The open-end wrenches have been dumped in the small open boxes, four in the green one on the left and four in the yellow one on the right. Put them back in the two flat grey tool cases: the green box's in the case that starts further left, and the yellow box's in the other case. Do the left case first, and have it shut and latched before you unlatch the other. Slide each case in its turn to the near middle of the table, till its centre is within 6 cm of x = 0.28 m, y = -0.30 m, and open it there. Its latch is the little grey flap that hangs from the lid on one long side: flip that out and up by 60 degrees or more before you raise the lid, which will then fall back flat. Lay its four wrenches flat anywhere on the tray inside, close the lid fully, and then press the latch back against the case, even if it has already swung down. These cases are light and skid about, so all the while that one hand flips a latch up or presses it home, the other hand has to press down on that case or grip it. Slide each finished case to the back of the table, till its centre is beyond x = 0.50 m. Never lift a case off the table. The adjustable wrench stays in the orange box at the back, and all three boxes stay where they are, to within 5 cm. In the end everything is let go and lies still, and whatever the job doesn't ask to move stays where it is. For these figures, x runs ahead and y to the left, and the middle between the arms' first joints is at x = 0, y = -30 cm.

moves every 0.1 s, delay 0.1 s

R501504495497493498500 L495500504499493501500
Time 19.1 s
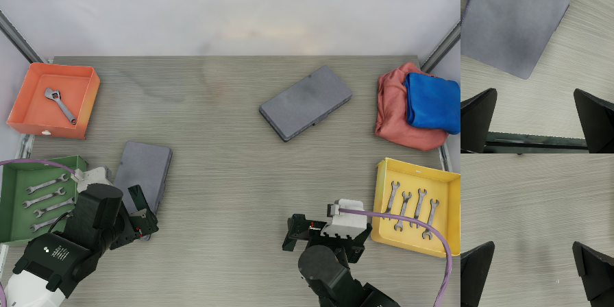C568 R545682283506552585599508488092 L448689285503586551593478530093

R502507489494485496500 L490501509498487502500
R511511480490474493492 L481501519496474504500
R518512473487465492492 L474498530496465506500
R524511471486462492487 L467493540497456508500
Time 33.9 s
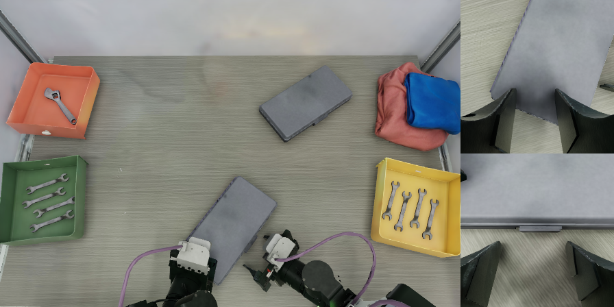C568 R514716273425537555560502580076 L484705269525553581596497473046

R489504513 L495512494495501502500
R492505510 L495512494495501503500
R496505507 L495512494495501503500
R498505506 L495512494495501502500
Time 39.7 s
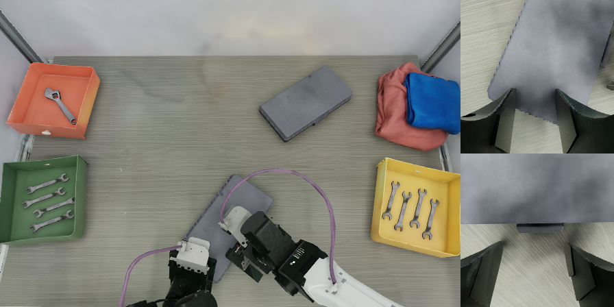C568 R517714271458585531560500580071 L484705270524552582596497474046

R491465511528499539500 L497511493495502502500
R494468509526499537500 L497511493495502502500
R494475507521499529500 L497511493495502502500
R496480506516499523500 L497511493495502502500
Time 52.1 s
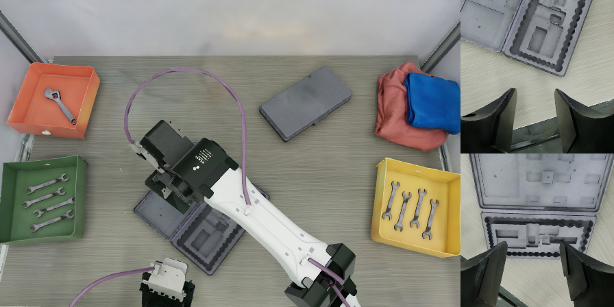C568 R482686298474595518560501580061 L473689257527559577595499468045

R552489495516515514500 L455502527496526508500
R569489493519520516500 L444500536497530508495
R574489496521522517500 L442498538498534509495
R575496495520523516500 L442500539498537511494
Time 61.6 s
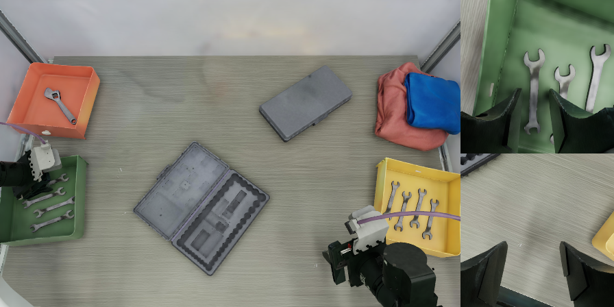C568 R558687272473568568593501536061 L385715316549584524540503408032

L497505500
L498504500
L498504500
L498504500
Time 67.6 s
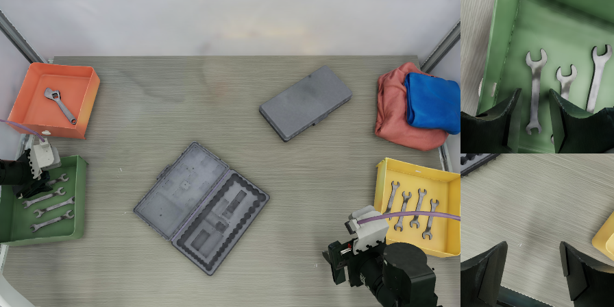C568 R558687272473568568593501536061 L384715317549584523541502409032

L498505503
L498505501
L498505501
L499505500
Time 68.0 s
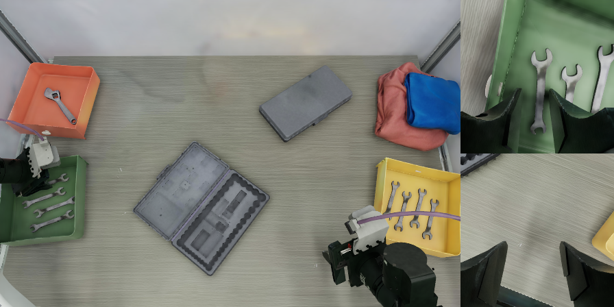C568 R558687272473568568593501536061 L384715318549584524540502409032

L499505500
L499505500
L499505500
L499505500
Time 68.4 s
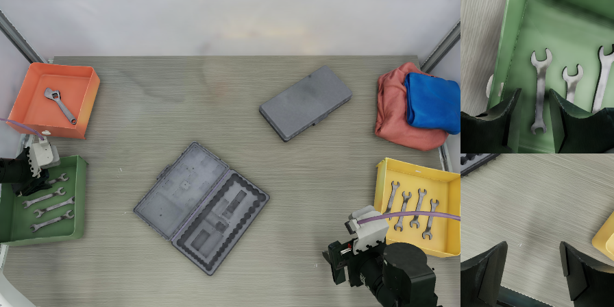C568 R558687272473568568593501536061 L384715318549584524540502409032

L499505500
L499505500
L499505499
L499505500
L499505500
L499505500
L499505499
L499505499
L499505500
L499505500
L499505500
L499505500
L499505500
L499505500500501501494
L499505500500501501494
L499505500500500501495
L498505500
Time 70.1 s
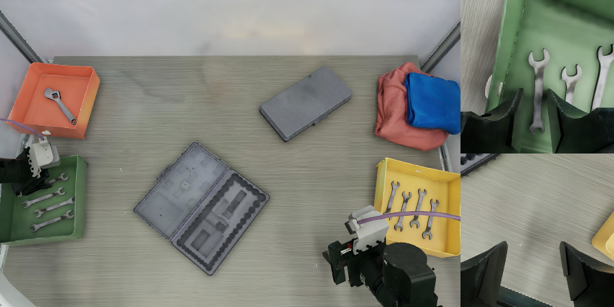C568 R558687272473568568593501536061 L384715318549584523540502409027

L498505500
L498505500
L499505500
L499504500
L499505500
L498504500
L498505500
L498505500500500501495
L499504500500500501495
L499505500
L498505500
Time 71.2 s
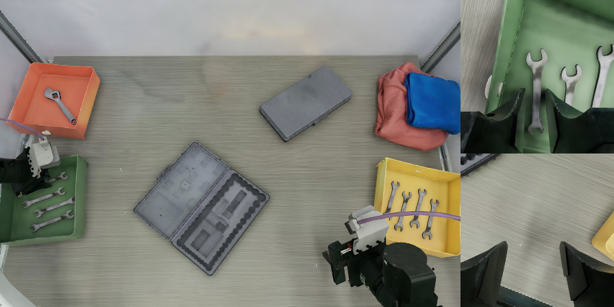C568 R558687272473568568593501536061 L384715318549584523540502409023

L498504500
L498504500
L499505500500500501485
L498504500500500501485
L498505500500500501488
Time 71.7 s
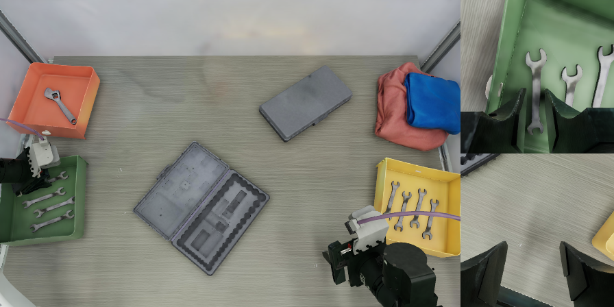C568 R558687272473568568593501536061 L384715318549584523540502409021

L498505500500500501488
L499504500500500501488
L499499499
L500494497501500502490
L501475494
L503456491502500502490
L506433492503497503490
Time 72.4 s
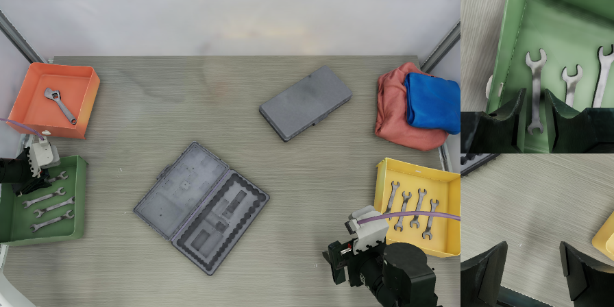C568 R558687272473568568593501536061 L384715318549584523540502408021

L508409494503493503490
L532411497504477502490
L555426499504462499490
L585453490501453495490
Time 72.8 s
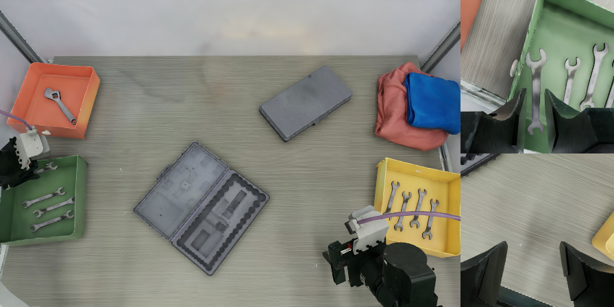C568 R558687272473568568593501536061 L387698318541585534551509414021

L595471492500449493490
L590481496501445493490
L582485497502441493490
L580485496503438494490
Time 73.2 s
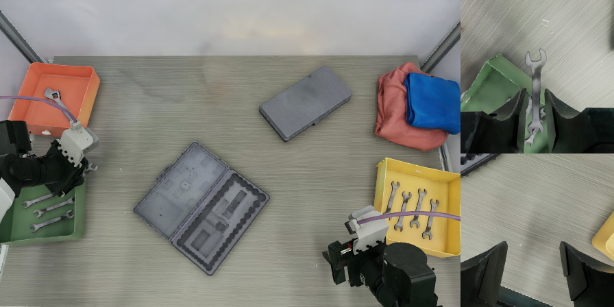C568 R558687272473568568593501536061 L419696313529586542578504437021

L582484496504437494490
L583482496505437494490
L582484494506436494490
L578487493506436495490
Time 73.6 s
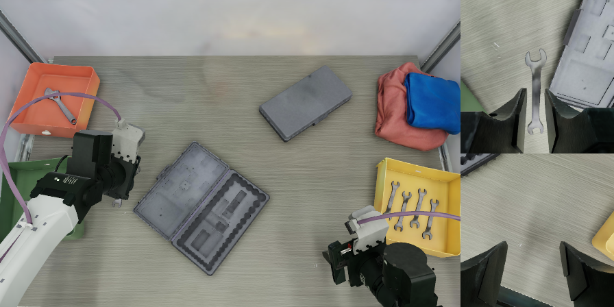C568 R558687272473568568593501536061 L449696309510586549597503474021

L575490497506437495490
L570493498506446496490
L564496496505455497490
L557498493505468499490
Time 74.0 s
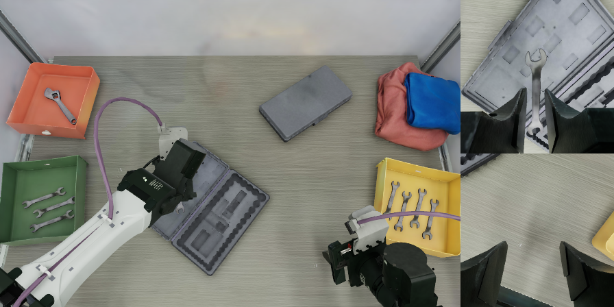C568 R558687272473568568593501536061 L478699308492586551599500515021

L553499494504478500490
L548501493504485501490
L545501494504490502490
L532498495504492502490
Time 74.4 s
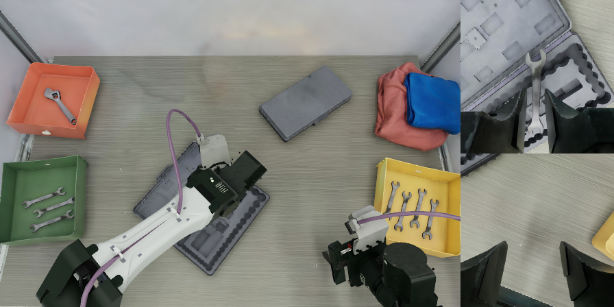C568 R558687272473568568593501536061 L499705306487586550597499526021

L522493497504493502490
L506486499504493502490
L496481502505494502490
L491479501505494502490
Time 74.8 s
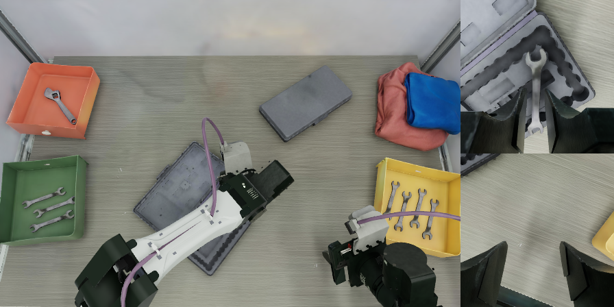C568 R558687272473568568593501536061 L506709305486586549596499528021

L490479501504495502490
L491479501504495502490
L491479500504496502490
L492480501504496502490
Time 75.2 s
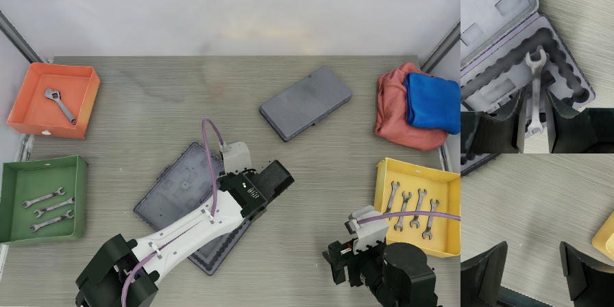C568 R558687272473568568593501536061 L505708305484585550596501530021

L495481501503498500490
L498482501503499499490
L501485501503500498490
L502489501
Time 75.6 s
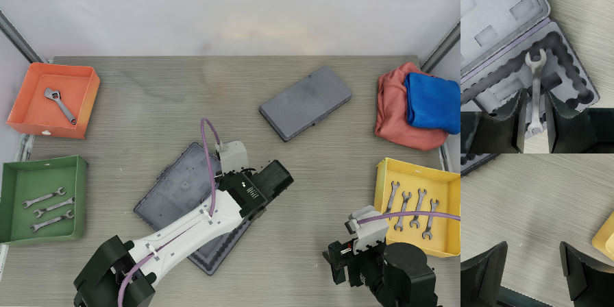C568 R558687272473568568593501536061 L503705305481584551595502532021

L503496500
L502503499
L501505499
L501505500
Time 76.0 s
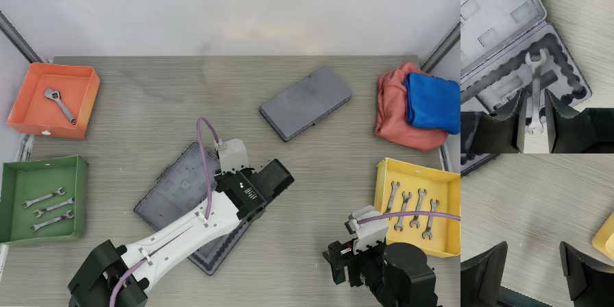C568 R558687272473568568593501536061 L504702305483583553595499532021

L501505500
L501505500
L501505500
L501504500
L501505500
L501504500
L501507500498500501490
L501511501497500502490
L503517503496500504490
L505524505495500505490
L502526503495500505490
L498525499496500504490
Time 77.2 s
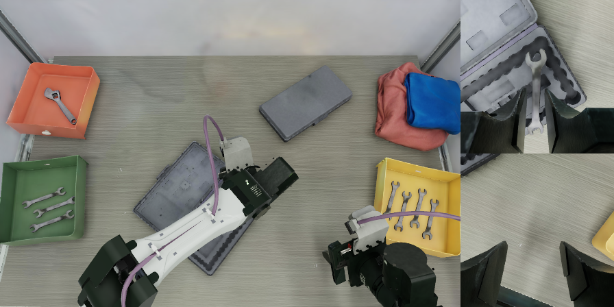C568 R558687272473568568593501536061 L507707307482583552595501532021

L495519496496500503490
L495514497497500502490
L495513497497500502490
L494513496497500502490
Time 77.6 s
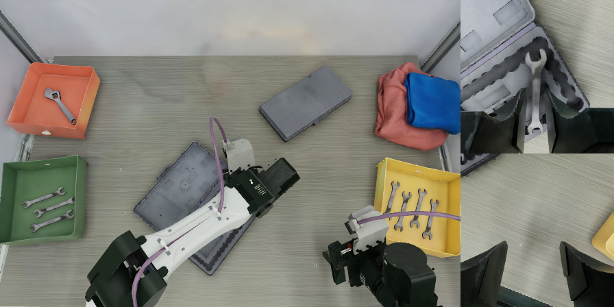C568 R558687272473568568593501536061 L507709307481583552595502532021

L494513496497500503490
L493513495497500503490
L494512496497500503490
L494512496497500503490
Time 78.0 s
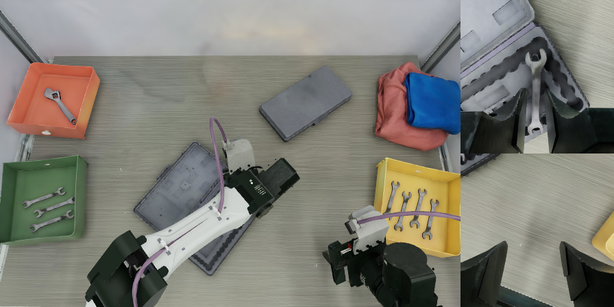C568 R558687272473568568593501536061 L507709307481584552595502532021

L494511496497500502490
L495509497497500502490
L497505498
L498504498
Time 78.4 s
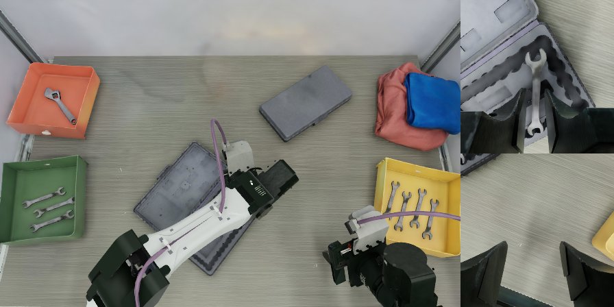C568 R558687272473568568593501536061 L506711307480584551595504532021

L498504498
L498504498
L499504497
L499504497
L499504497
L499504497
L499504498
L499504498
L499503498
L499503498499500501514
L499503498499500501511
L499503498499500501510
L500501498
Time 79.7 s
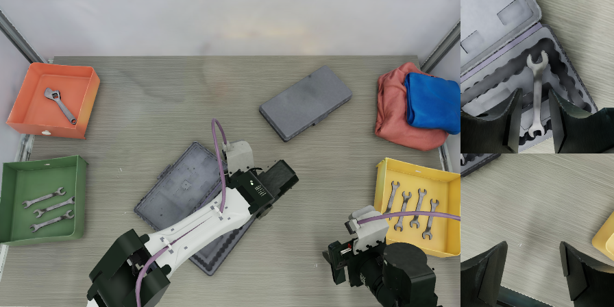C568 R558687272473568568593501536061 L506711307479584551595505531031

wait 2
L501496499500500498500
L501490499501500497500
L500476500503501495500
L500463499505503493500
L479453499503514495500
L461442502503524497500
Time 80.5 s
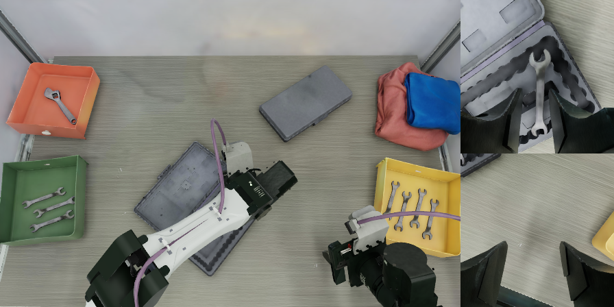C568 R558687272473568568593501536061 L504711304480585548596507527031

L441435508504532498500
L433429519507536496500
L429436522510537494500
L430447519511539494500
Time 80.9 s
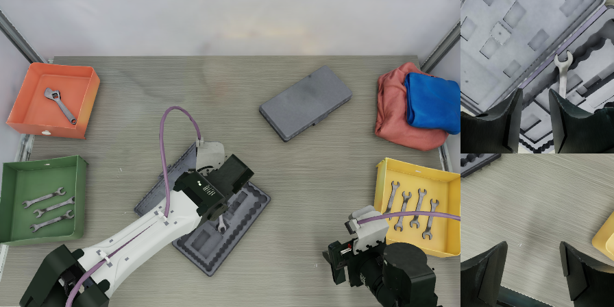C568 R558687272473568568593501536061 L479701302492590544600510499031

L429460516512540494500
L429466514512540495500
L428469514513540494500
L427470515514541495500
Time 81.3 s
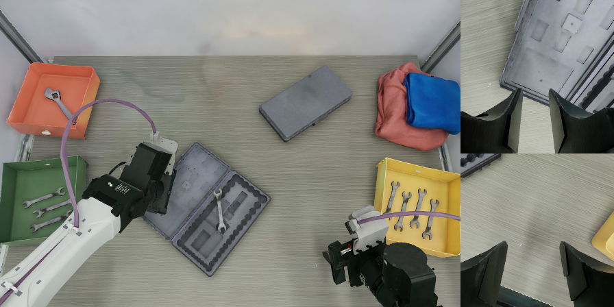C568 R558687272473568568593501536061 L451698301508592539595505469031

L426472513515542495500
L426474511515542496500
L426476505513542497500
L426476502512543498500
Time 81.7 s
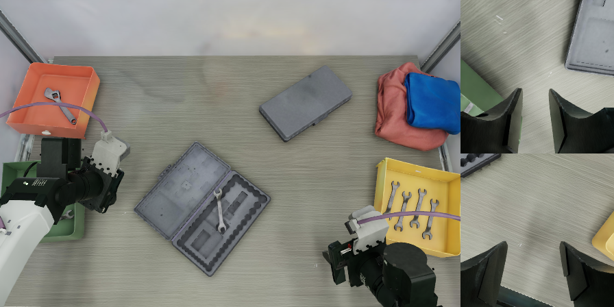C568 R558687272473568568593501536061 L424697302526590536582499443031

L426475506512543498500
L424476507512542499500
L426480506511540500500
L429482505511538501500
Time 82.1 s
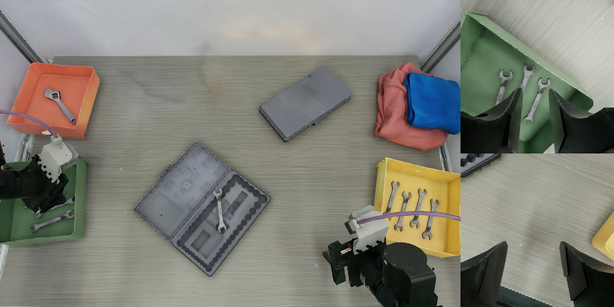C568 R558687272473568568593501536061 L396696304539588528561498420031

L446494506511528502500
L462504506510518502500
L482514503508511502500
L491518506508506502500
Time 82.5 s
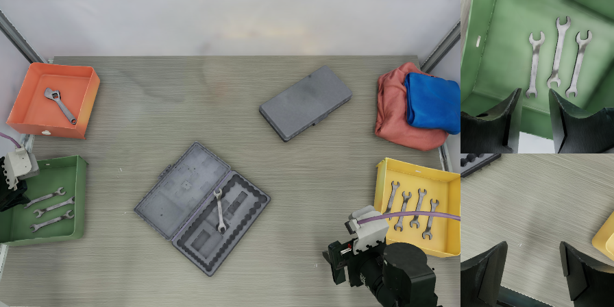C568 R558687272473568568593501536061 L380703304546586522544499410031

L495514506508503502500
L497511505507501502500
L494499508507500502500
L493491510508499503500
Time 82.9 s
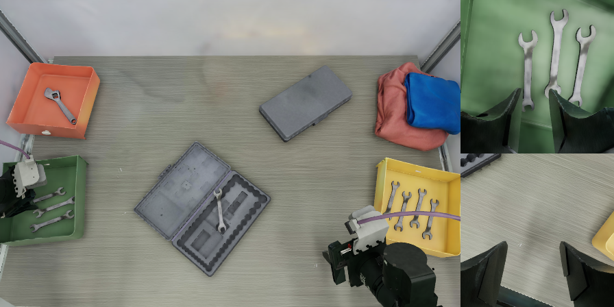C568 R558687272473568568593501536061 L381711303548586519540498408031

L493487510508499503500
L494486510508499503500
L494486509507499502500
L495486508507499502500
